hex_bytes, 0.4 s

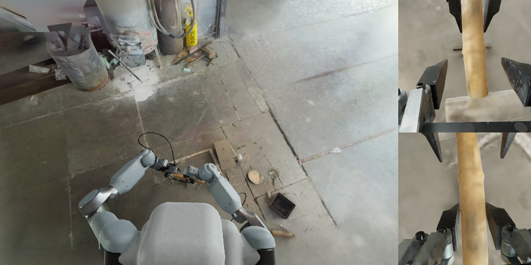R -94 1358 327, -46 88 10, 23 0 97, 29. L -147 1336 340, 55 83 -13, -23 0 -97, 59. Camera 1462, -1 90 44, 100 1 0

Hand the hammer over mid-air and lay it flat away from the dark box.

800800800800800800DC87FA8048968008008006D6
